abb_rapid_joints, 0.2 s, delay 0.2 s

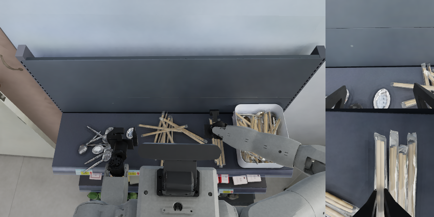R joints -54 -55 92 108 -115 -19 -56, 500 -194 34, 37 1 -93, 3 -100 0, 9. L joints -30 3 2 -127 5 25 0, 455 232 151, 95 -2 -32, -2 -100 2, 89. Camera -48 19 1330, 46 3 -89, 2 -100 -2
T_ROB_R: MoveAbsJ [-54.0,-54.9,91.7,108.3,-114.7,-18.8,-56.1], vmax, fine, tool0;
T_ROB_R: g_MoveTo 8.7;
T_ROB_L: MoveAbsJ [-30.0,3.3,2.0,-126.6,5.0,25.4,-0.2], vmax, fine, tool0;
T_ROB_L: g_MoveTo 89.1;

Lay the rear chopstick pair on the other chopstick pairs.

T_ROB_R: MoveAbsJ [-53.2,-55.0,92.2,107.1,-113.6,-18.2,-54.7], vmax, fine, tool0;
T_ROB_R: g_MoveTo 0.0;
